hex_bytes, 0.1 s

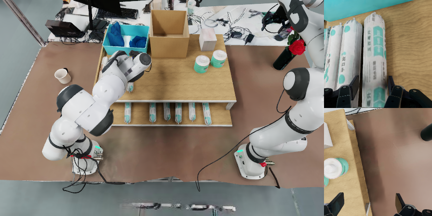R 618 729 865, -4 100 6, 98 5 -21, 88. L -222 1023 809, -37 83 41, 91 41 -1, 52. Camera 1223, -1 89 45, 100 1 0

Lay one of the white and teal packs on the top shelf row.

8008008008008008000177FF7E680581C7F981168E
